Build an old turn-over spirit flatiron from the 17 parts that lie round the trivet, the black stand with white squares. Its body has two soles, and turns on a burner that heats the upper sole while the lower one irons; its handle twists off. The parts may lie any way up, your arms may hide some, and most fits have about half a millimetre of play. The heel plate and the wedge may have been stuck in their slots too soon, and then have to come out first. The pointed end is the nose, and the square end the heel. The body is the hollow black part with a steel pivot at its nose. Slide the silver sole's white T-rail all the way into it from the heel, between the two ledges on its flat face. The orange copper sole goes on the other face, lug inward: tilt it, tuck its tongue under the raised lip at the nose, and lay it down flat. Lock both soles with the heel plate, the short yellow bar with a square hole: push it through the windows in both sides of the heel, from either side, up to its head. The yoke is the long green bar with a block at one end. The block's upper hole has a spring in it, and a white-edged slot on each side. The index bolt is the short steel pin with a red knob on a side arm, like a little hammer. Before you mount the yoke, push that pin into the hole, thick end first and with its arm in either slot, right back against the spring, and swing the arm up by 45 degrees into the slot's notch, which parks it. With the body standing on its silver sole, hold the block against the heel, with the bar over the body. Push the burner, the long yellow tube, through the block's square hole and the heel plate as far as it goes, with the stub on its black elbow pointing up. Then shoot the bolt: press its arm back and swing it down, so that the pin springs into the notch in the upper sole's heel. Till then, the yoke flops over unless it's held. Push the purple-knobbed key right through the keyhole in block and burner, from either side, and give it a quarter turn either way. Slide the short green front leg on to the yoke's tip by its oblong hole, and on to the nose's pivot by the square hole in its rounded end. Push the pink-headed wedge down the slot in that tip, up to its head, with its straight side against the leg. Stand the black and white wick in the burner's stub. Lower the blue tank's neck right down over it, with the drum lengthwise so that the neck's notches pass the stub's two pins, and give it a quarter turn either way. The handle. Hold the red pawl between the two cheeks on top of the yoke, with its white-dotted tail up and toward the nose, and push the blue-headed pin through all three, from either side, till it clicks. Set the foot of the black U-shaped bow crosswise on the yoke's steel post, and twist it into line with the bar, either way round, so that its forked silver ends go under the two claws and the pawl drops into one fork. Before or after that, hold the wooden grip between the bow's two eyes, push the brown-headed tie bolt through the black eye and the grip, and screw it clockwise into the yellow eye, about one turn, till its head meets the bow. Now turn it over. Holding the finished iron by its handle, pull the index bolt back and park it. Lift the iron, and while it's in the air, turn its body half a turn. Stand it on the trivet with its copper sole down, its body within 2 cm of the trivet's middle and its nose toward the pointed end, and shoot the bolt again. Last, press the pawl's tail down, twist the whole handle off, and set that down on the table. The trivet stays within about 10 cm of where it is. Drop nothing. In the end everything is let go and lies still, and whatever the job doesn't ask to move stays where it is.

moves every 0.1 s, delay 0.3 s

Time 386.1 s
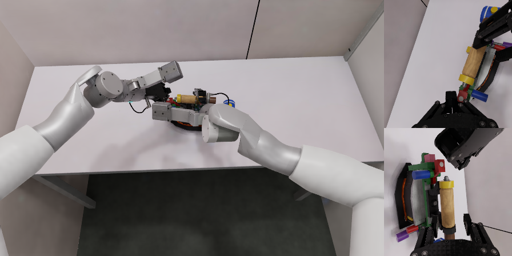C562 R503670366478565572505427568042e585624279 L484671374550570550535536414000e406610274

hold
R499506504502500500500
R498513509504501500500
R497518511
R496517511501500499500
R497511511
R498510509
R499505506500500500460
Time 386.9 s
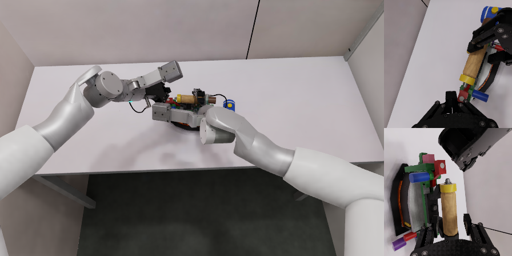C562 R502675370479563575505424565042e583627279 L484671374550570550535536414000e406610274

R500502502500500500460
R500500500500500500472
R500500500500500500476
R500500500500500500476
